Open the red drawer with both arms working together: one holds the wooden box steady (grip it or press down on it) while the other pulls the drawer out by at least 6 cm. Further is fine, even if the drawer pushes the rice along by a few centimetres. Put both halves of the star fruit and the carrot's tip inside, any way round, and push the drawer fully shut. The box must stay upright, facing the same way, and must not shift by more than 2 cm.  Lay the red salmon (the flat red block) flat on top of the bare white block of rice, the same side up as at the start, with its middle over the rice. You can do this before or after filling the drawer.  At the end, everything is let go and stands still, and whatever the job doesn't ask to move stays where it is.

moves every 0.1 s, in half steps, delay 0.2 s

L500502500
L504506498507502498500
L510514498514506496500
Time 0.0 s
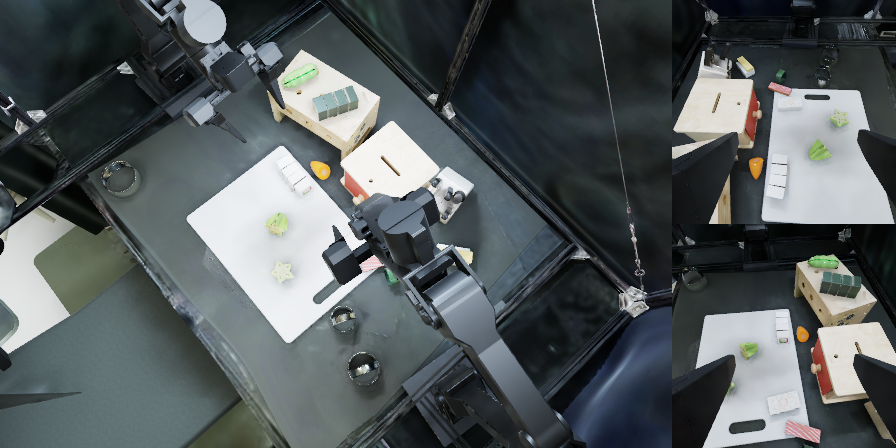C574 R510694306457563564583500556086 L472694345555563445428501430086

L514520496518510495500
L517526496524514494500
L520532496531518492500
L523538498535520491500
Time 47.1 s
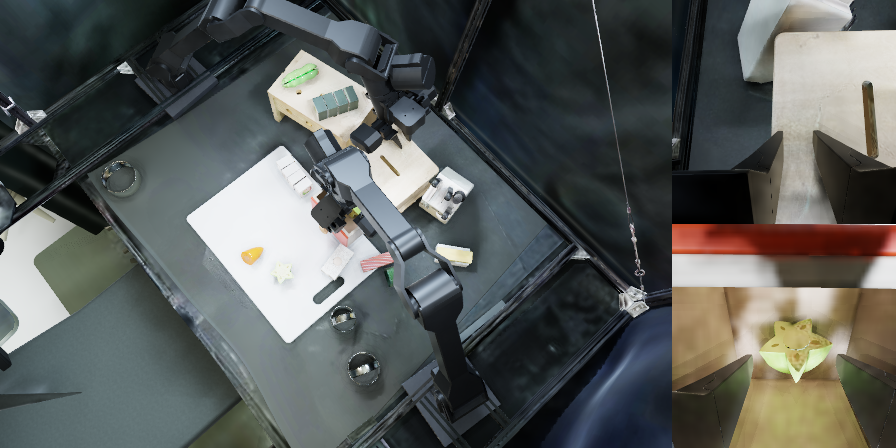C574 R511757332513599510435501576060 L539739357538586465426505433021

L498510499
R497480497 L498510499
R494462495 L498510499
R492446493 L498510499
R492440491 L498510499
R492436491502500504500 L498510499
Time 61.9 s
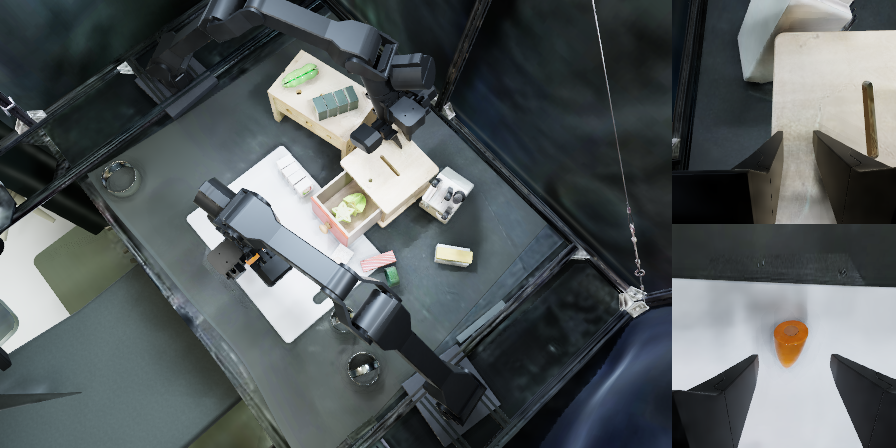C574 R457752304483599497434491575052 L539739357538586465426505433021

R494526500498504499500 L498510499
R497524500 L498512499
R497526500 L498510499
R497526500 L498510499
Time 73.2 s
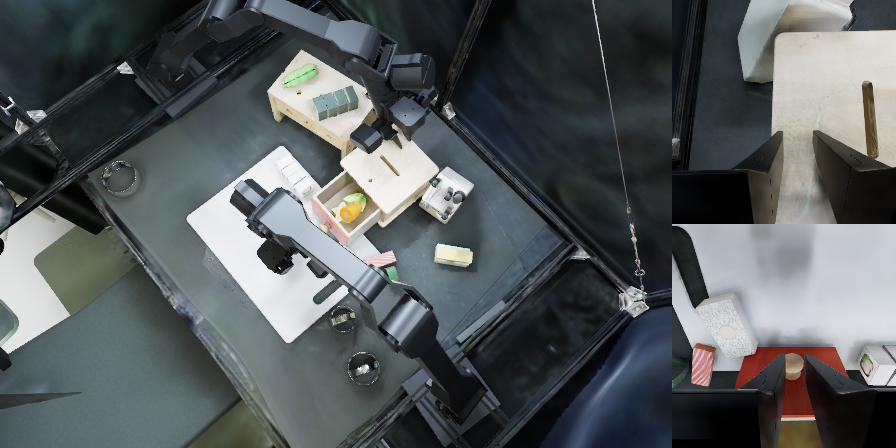C574 R489747311520596517436500577013 L539739357538586465426505433021

R502526501 L498510499
R503528503 L498510499
R503526503 L498510499
R509524508 L498510499
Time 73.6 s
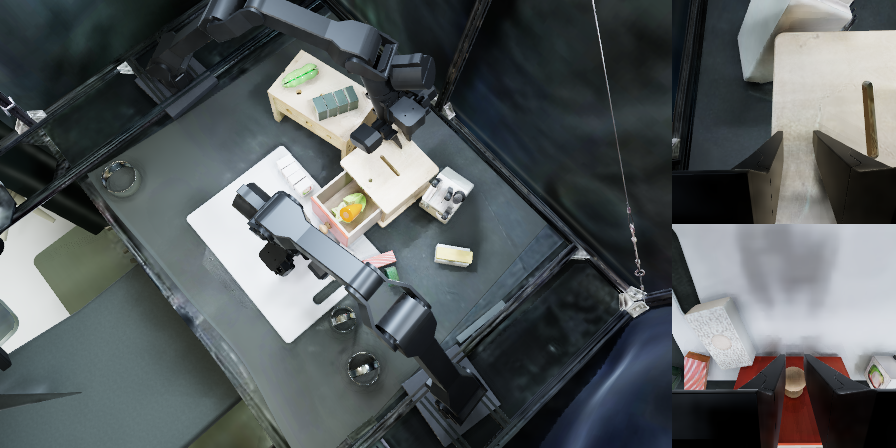C574 R489752312522596517436501577013 L539739357538586465426505433021

R514518512 L498510499
R517510517 L498510499
R520504517 L498510499
R521500518 L498510499
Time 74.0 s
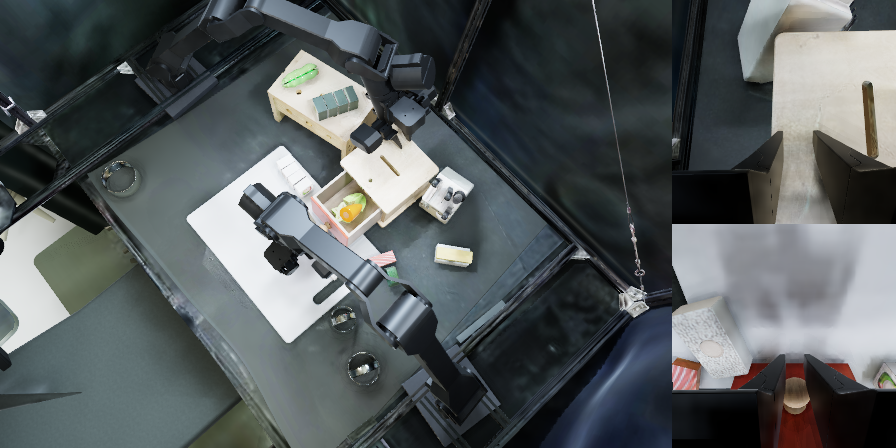C574 R491757313521596517436501577013 L539739357538586465426505433021

R520500517 L498510499
R521498518 L498510499
R521500518 L498510499
R521500518 L498510499
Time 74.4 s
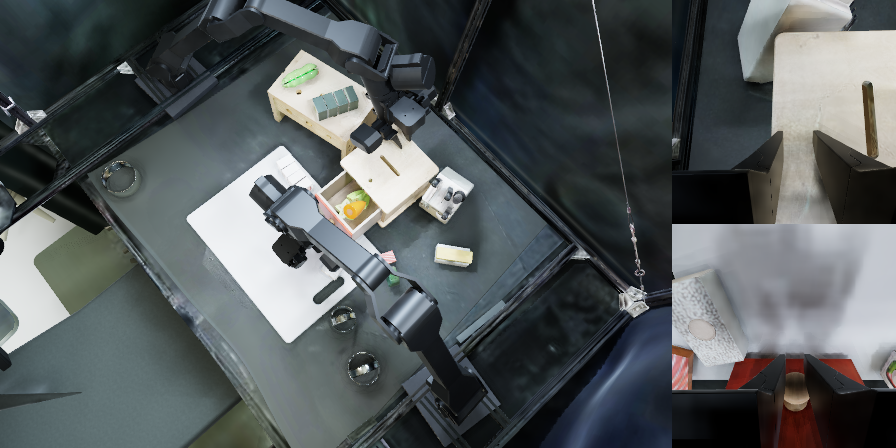C574 R495757317521596517436501577013 L539739357538586465426505433021

R520498517 L498510499
R521500518 L498510499
R521500518 L498510499
R521500518 L498512499
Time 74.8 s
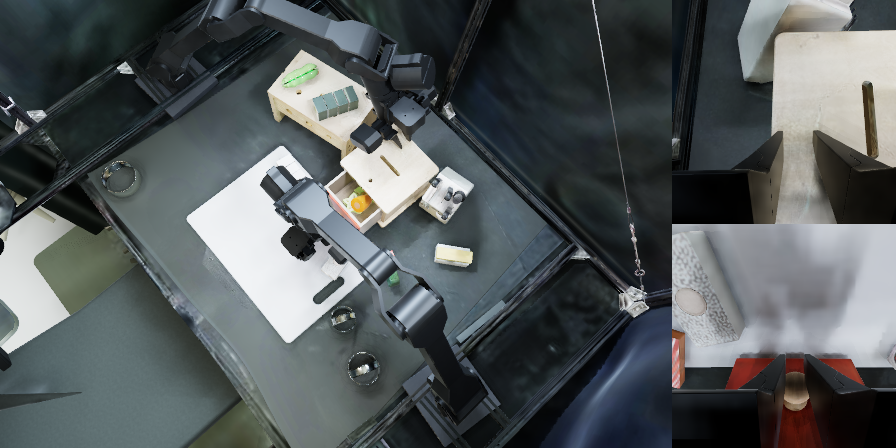C574 R499757320521596517436501577013 L539739357538586465426505433021

R520500517 L498510499
R521500518501498498500 L498510499
R521498518 L498510499
R522500517 L498510499
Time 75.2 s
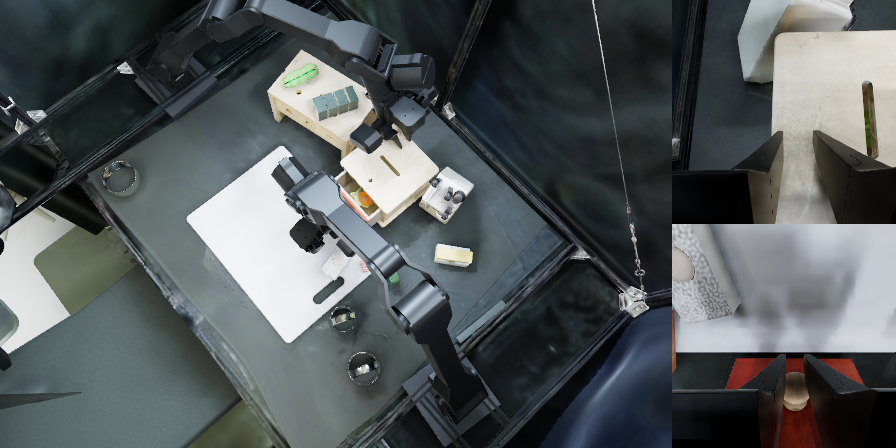C574 R503757324521596517436501577013 L539739357538586465426505433021

R521498518 L498510499
R521500518 L498510499
R521498518 L498510499
R518500516 L498510499
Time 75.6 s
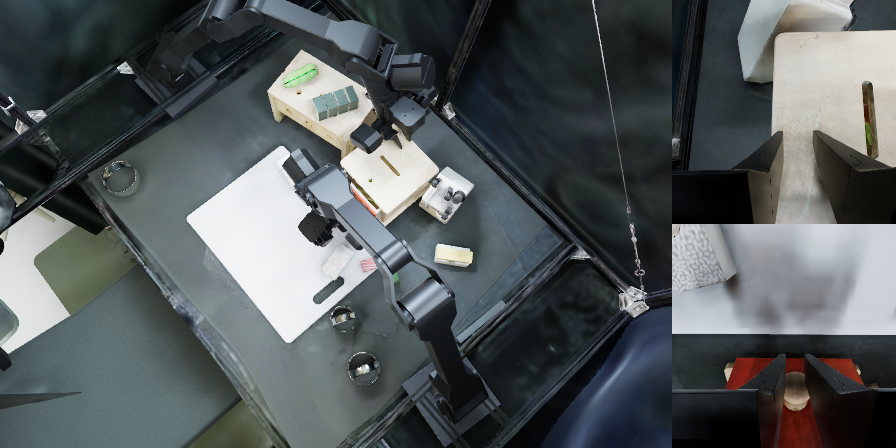C574 R507757327522596517435501576013 L539739357538586465426505433021

R515500513 L498510499
R512500513 L498510499
R512500511 L498510499
R508500507 L498510499
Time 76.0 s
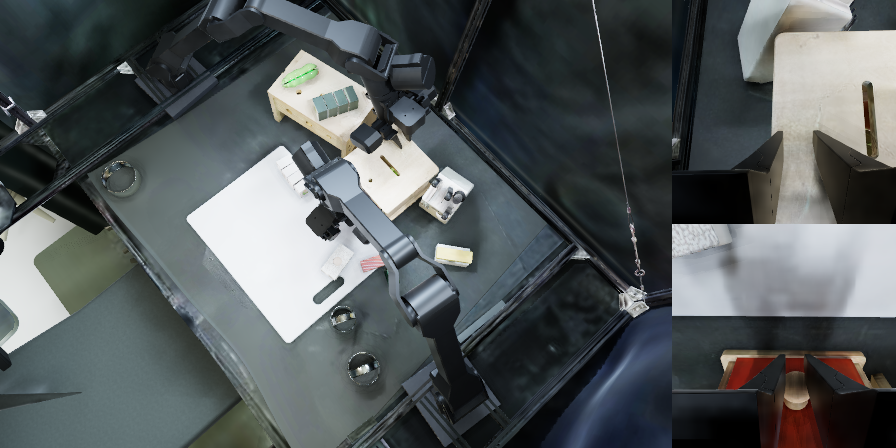C574 R511757330521596517435501576013 L539739357538586465426505433021

R506500505 L498510499
R495490496 L494492500
R486480488 L489476504
R477466480 L483464504500500503540
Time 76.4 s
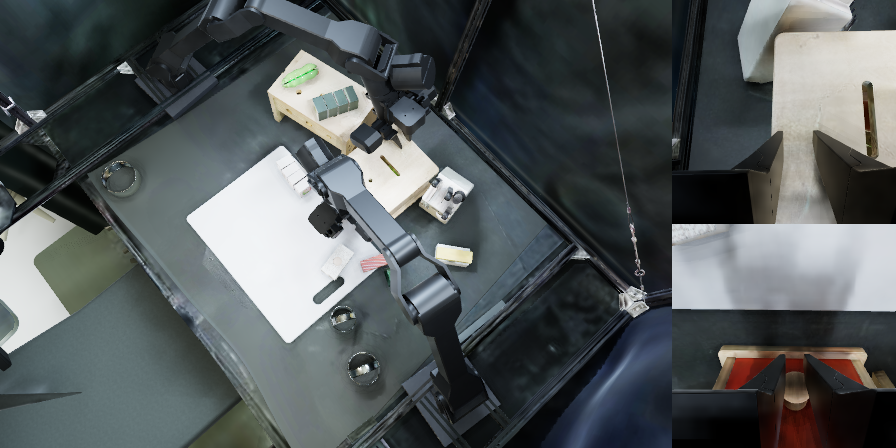C574 R512757331521596517435501576013 L539739357538586465426505433021

R473454476 L481458507500500500540
R471454475500500500535 L476458509500498500540
R473456476500502500535 L474462509500498500529
R486474488502502501521 L483478507500500500516
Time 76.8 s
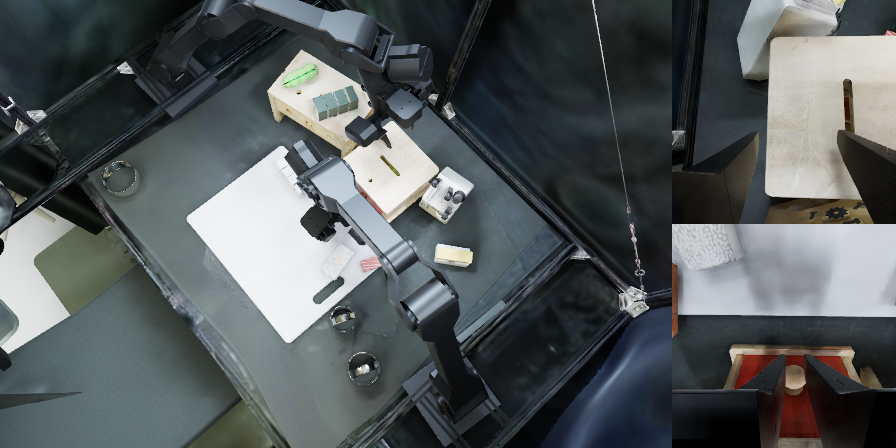C574 R507750327522596517435501576020 L535733358536587466426504433063

R495490496 L495494503
hold
hold
hold
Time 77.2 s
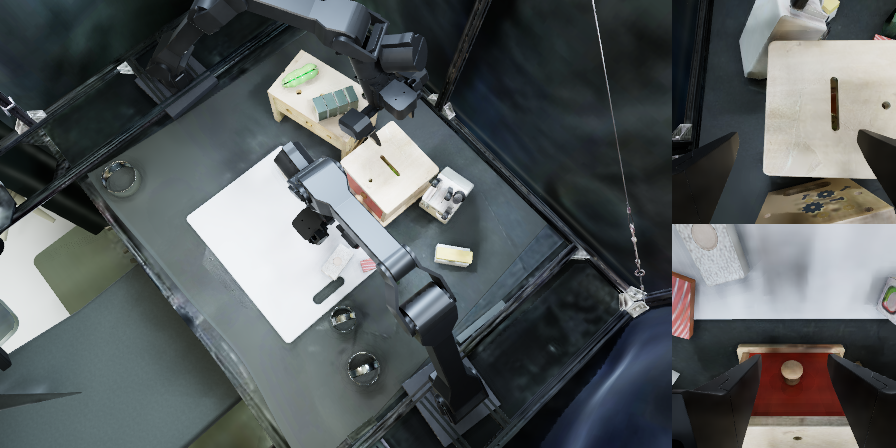C574 R505745325521596517436500577048 L533728359537586466426504433085

hold
R502500494499502502500
R510502482498508506500
R520506462494516510500
R529510446492524515500
R534512431490528518500
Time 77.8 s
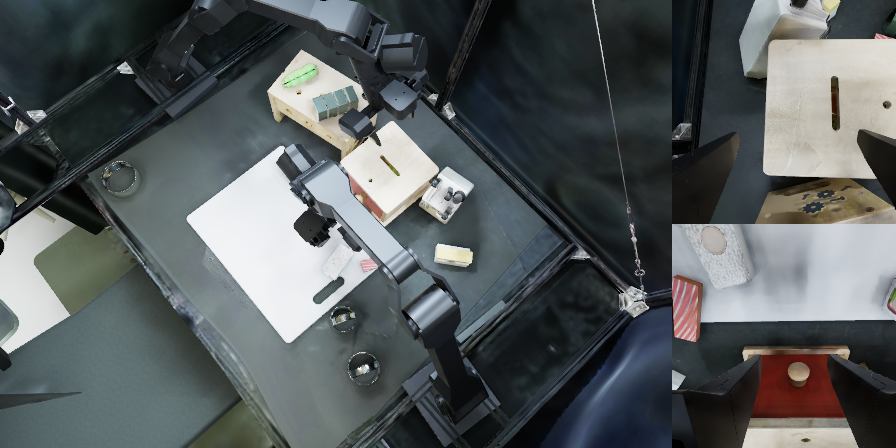C574 R506745323520597516438500579047 L533729359536587466426504433085

R535516424490530518500
R534518421490530518500
R533520428491528516500
R526516443492522512500
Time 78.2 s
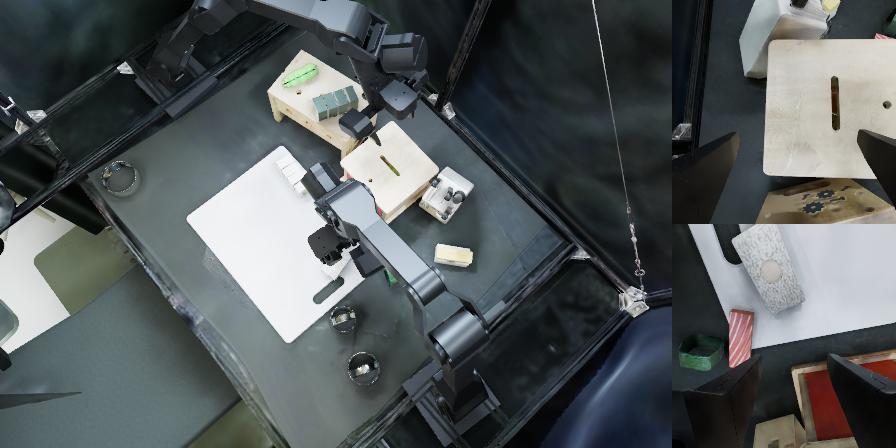C574 R513748309511599507455499589047 L533729359536587466426504433085

R516512463495514506500
R506504484497506503500
hold
hold
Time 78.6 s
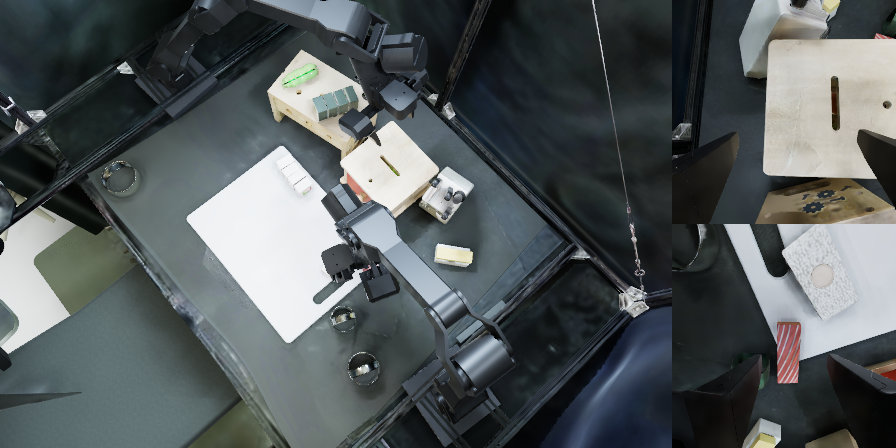C574 R518750299505600501467500595047 L533729359536587466426504433085

hold
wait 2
R500512500500502500500
R502524501
R502528501500504500500
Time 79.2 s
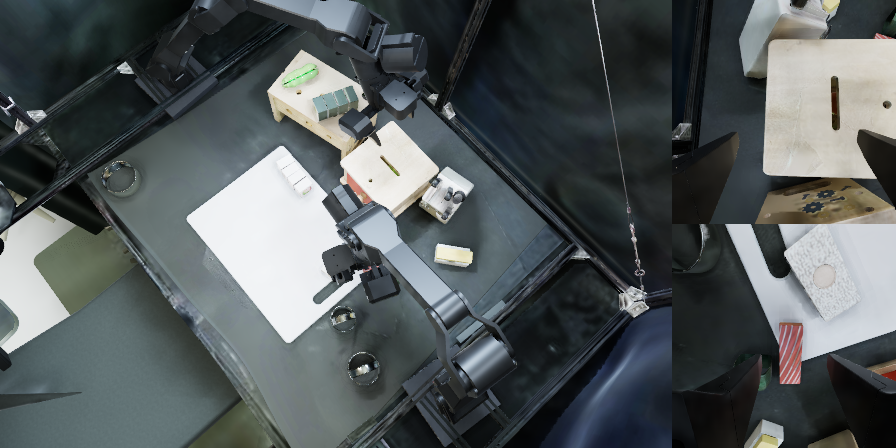C574 R518750299505600501468500595047 L533729359536587466426504433085

R502528501500506500500
R502530501
R503530503
R502530501
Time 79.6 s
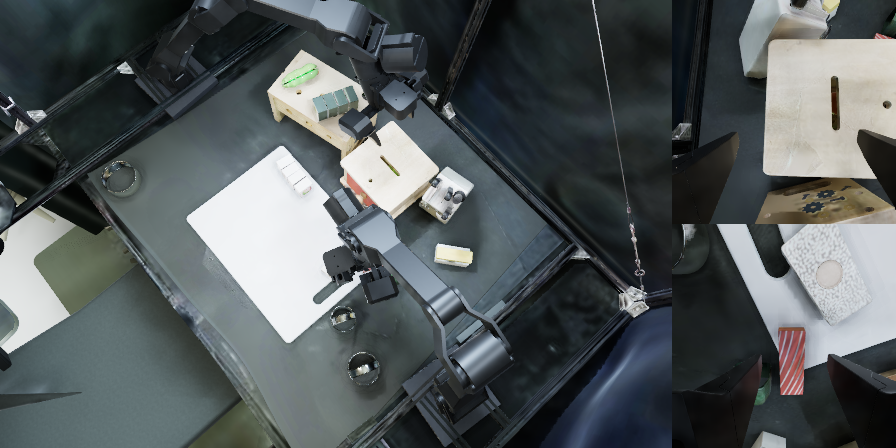C574 R518756299505600501470500596047 L533729359536587466426504433085

R502528501
R502526501
R500522503
R500518500
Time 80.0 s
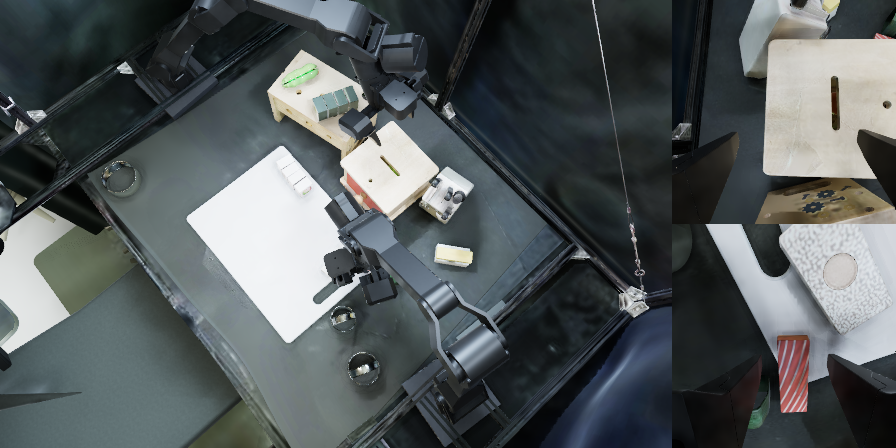C574 R518761299505600501471500596047 L533729359536587466426504433085

R500514500
R500508500500500500494
R500504500500500500494
R500500500500500500488
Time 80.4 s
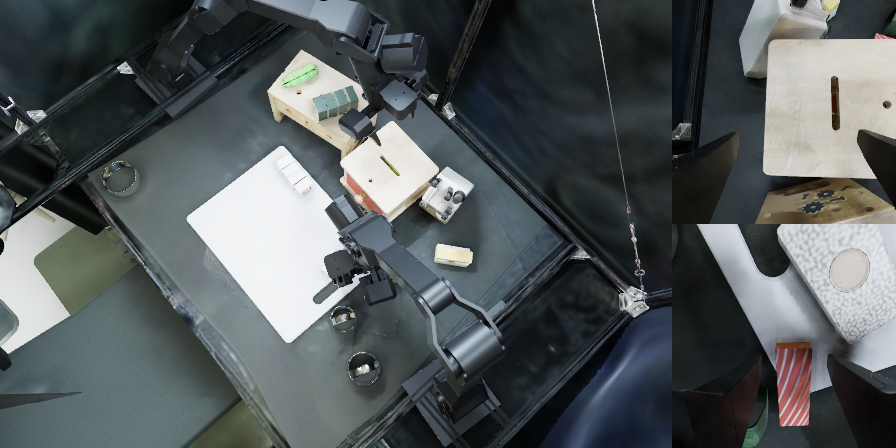C574 R518764299505600501471500596046 L533729359536587466426504433085

R500500500500500500488
R500500500500500500488
R500500500500500500488
R500500500500500500494
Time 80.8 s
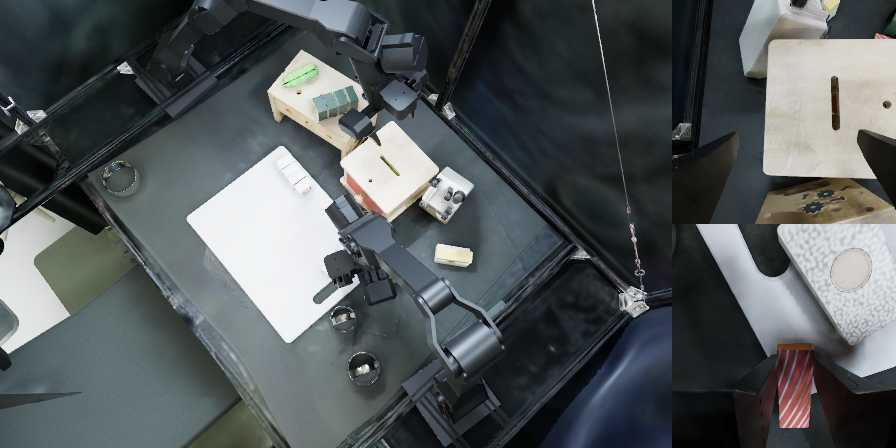C574 R518765299505600501471500596025 L533729359536587466426504433085

R500500500500500500488
R500500500500500500488
R500500500500500500494
R500500500500500500489
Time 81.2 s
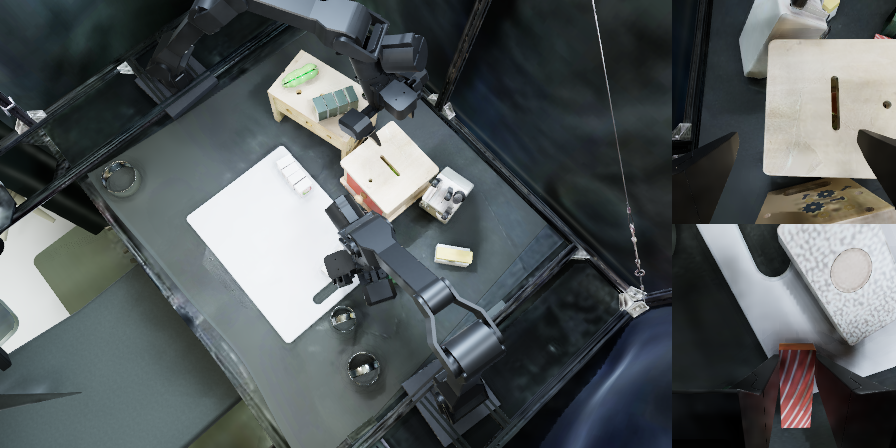C574 R518765299505600501471500596021 L533729359536587466426504433085

R500500500500500500494
R500500500500500500494
R494484498500498500494
R487466497500496500504
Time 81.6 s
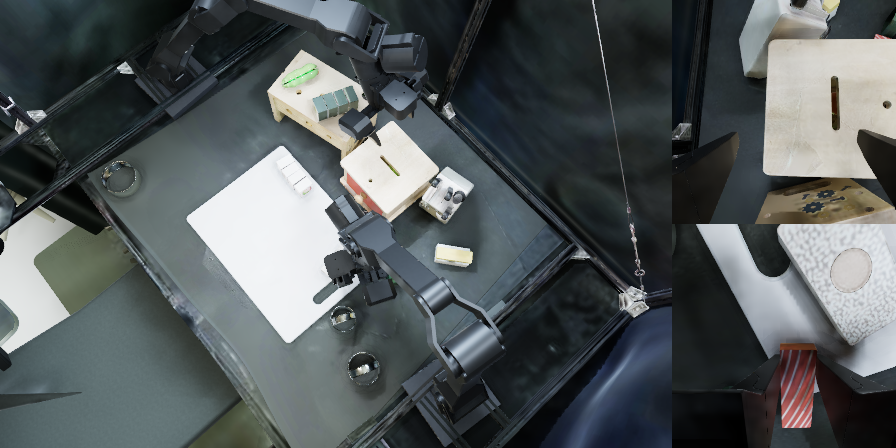C574 R518765299505600501471500596020 L533729359536587466426504433085

R480464499503482500500
R481474497501468498500
R476478497501462498500
R473476495500462500500
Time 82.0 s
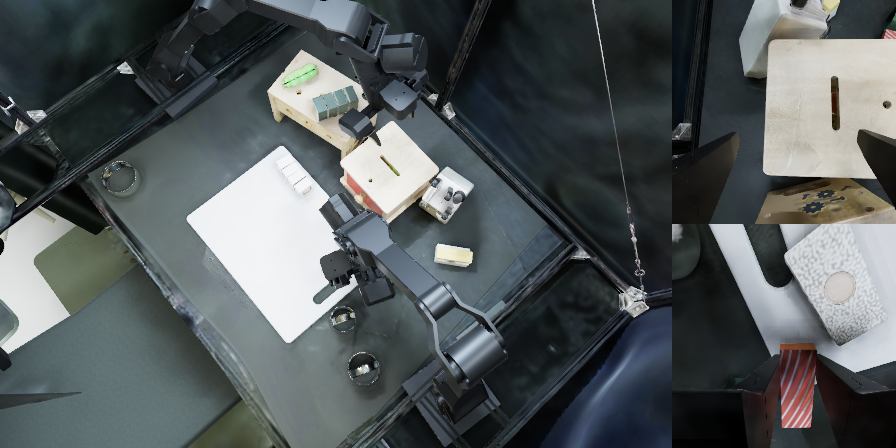C574 R516760299505600502464500593020 L533729359536587466426504433085

R470476492500462500500
R470476492501460498500
R467476495501460498500
R470476495501462498500
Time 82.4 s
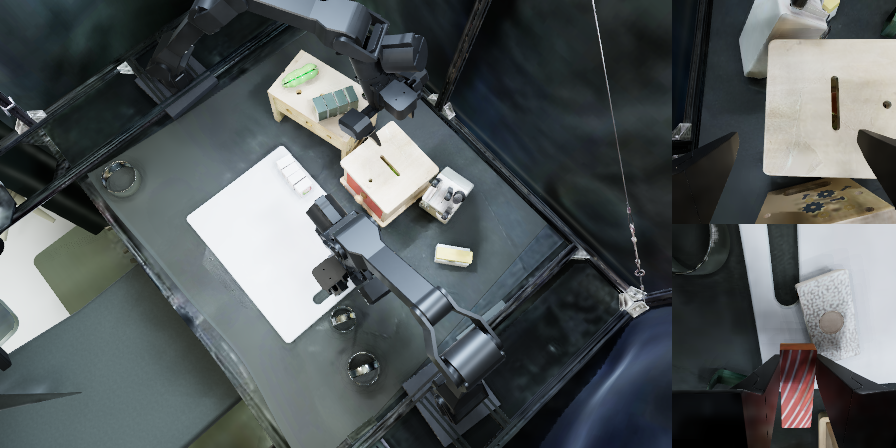C574 R510755298504600503440500580020 L533729359536587466426504433085

R474480496500470500500
R479484497500474500500
R489490498500486500500
R496496499
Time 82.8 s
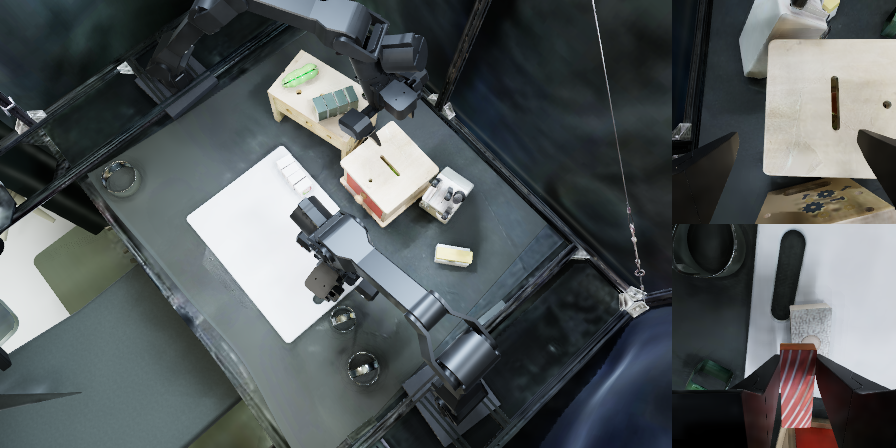C574 R504751297503600504423500563020 L533729359536587466426504433085

hold
hold
hold
R493506499
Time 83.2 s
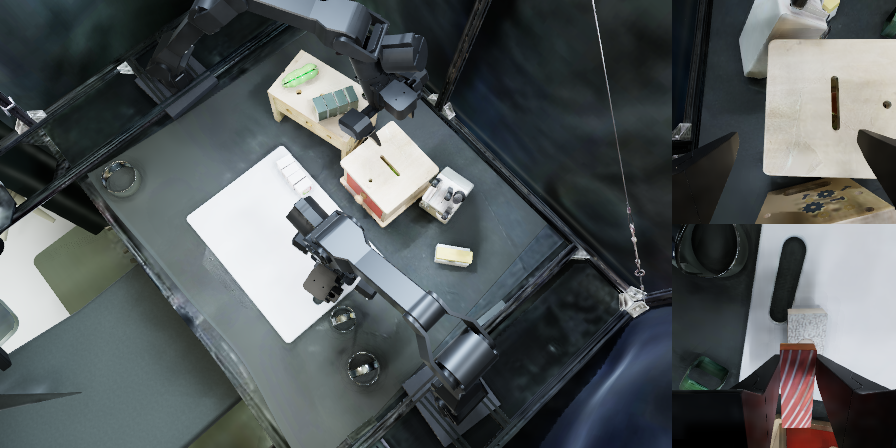C574 R503750296503600504420500560020 L533729359536587466426504433085

R483514498
R480520499
R480520499
R484520500
R489522498
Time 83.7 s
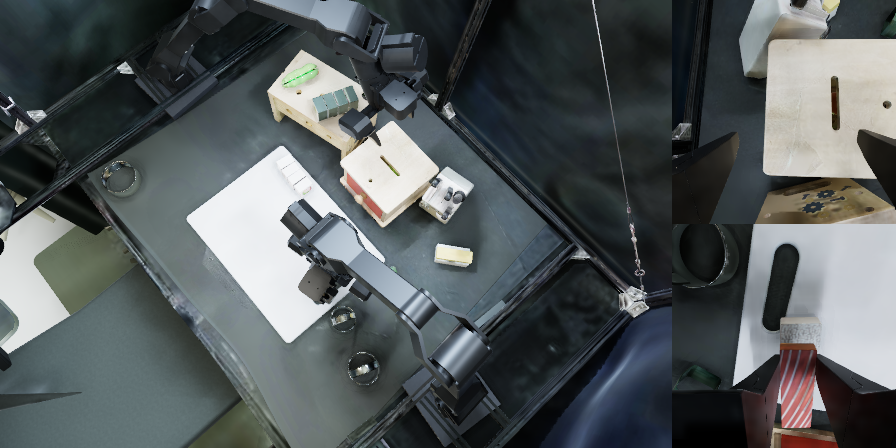C574 R500753296503600504420500560020 L533729359536587466426504433085

R494520500
R497518500
R499514502
R499512502
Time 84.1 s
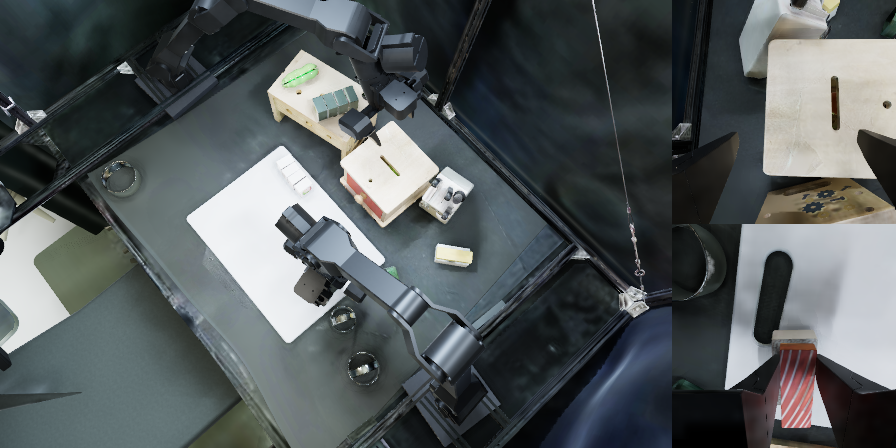C574 R498757296503600504420500560020 L533729359536587466426504433085

R500506500500498500522
R500502500500500500522
R500500500500500500514
hold
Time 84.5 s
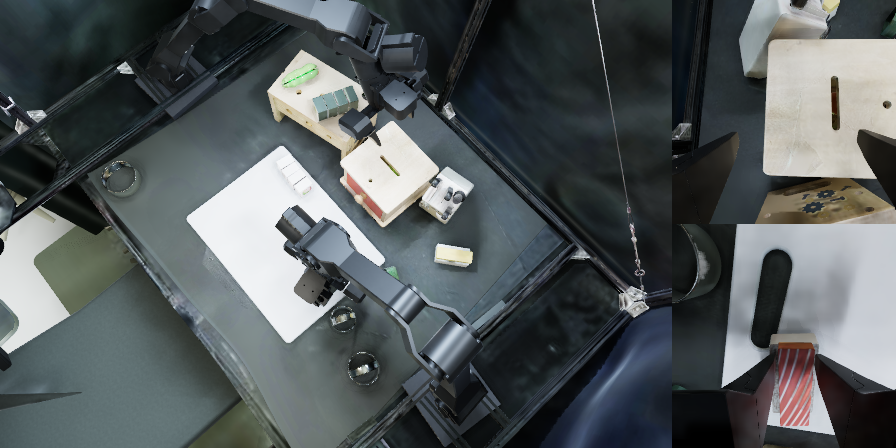C574 R498759296503600504420500560036 L533729359536587466426504433085

hold
hold
hold
hold
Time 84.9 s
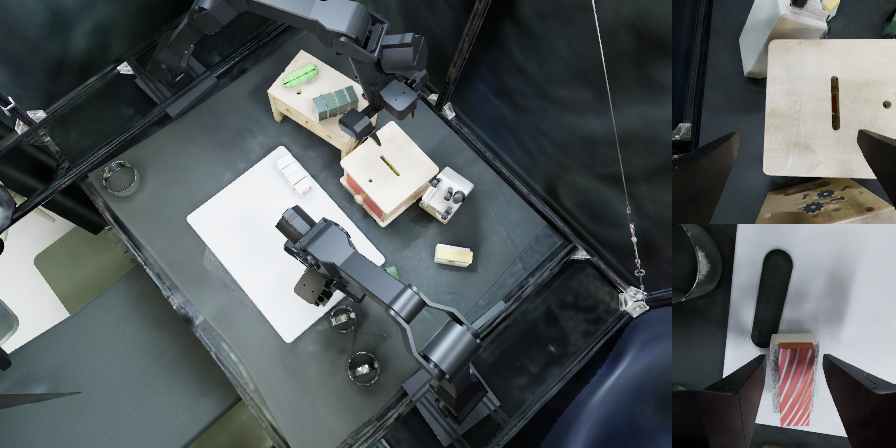C574 R498759296503600504420500560041 L533729359536587466426504433085

R501480498
R501462498
R501446498
R504442495
R509430489500500500540
R516418482500500500540
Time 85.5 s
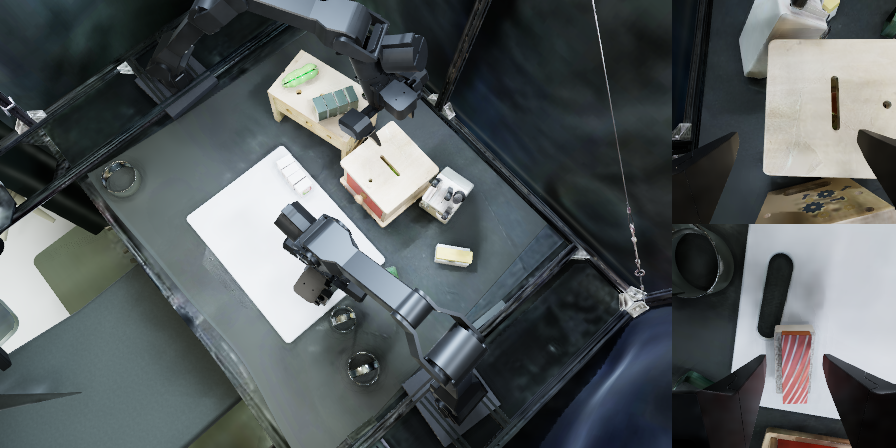C574 R499751295503600504420500560041 L533729359536587466426504433085

R520416480500500500531
R521418479500500500510
R519430482
R513444485
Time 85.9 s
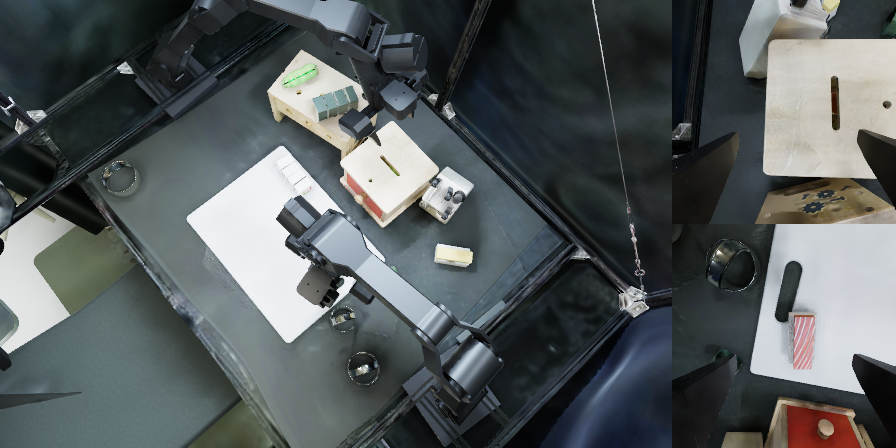C574 R502736292503600504420501560084 L533729359536587466426504433085

R507470492
R501490498
hold
hold
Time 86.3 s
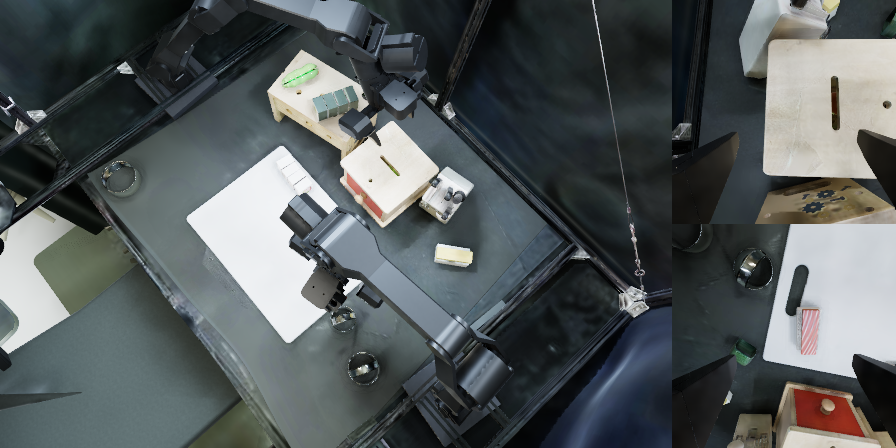C574 R504727290503600504420500560084 L533729359536587466426504433085

hold
hold
hold
hold
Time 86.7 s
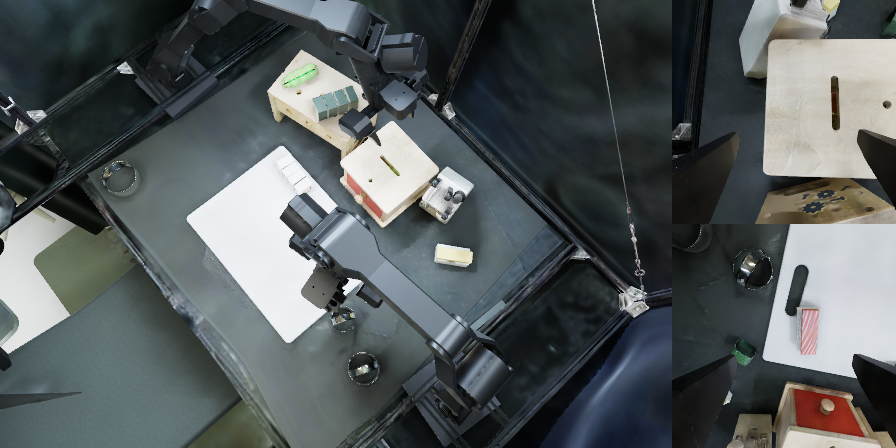C574 R504727290503600504420500560084 L533729359536587466426504433085

hold
hold
hold
hold
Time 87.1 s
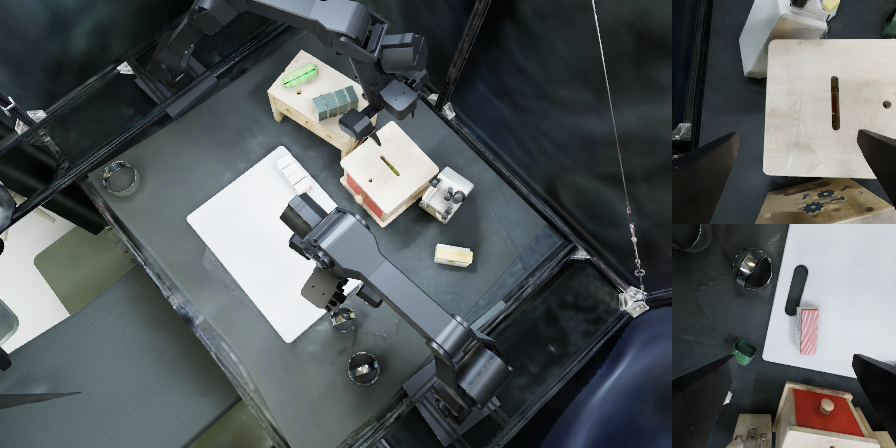C574 R504726290503600504420500560084 L533729359536587466426504433085

hold
hold
hold
hold
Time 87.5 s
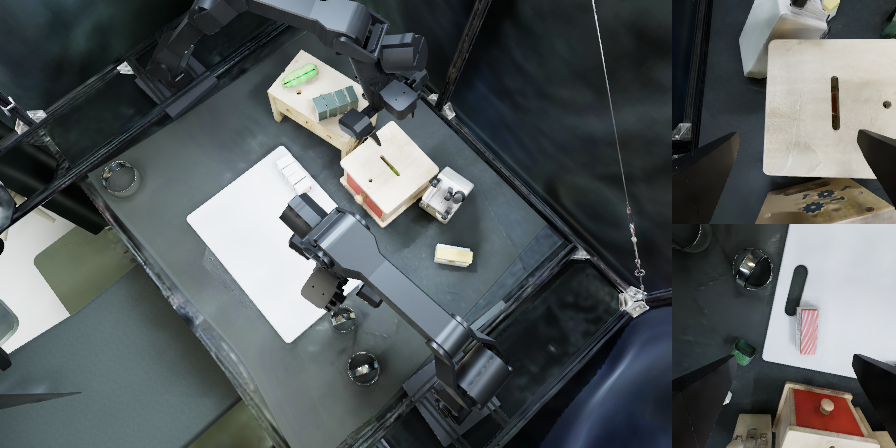C574 R504726290503600504420500560084 L533729359536587466426504433085

done
